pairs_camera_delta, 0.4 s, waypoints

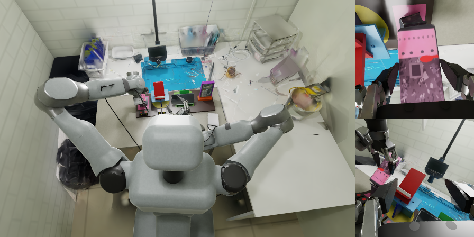R -32 -102 1144, -58 -74 33, 77 -63 -7, 79. L -236 -161 1247, -11 -4 99, -99 12 -10, 66. Camera 1140, 1 -50 -87

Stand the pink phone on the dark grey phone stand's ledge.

R: position x=+0 y=+0 z=+0 rotation rx=+0.0 ry=+0.0 rz=-0.1 grip=+1 | L: position x=+1 y=+9 z=+8 rotation rx=-0.1 ry=+0.1 rz=+0.1 grip=-41
